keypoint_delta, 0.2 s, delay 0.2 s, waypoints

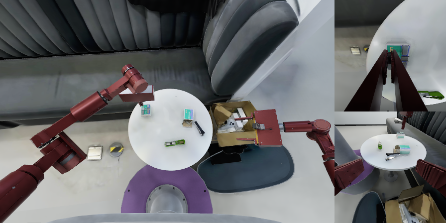R 353 697 178, -88 47 7, 8 -1 100, 92. L -145 749 338, 0 100 -1, 100 0 4, 5. Base. Head 0 69. Camera 824, 0 93 36, 100 0 0

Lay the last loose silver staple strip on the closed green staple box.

R500500499499501503500499503 L501510501496500500505500501 B499500500 E500499
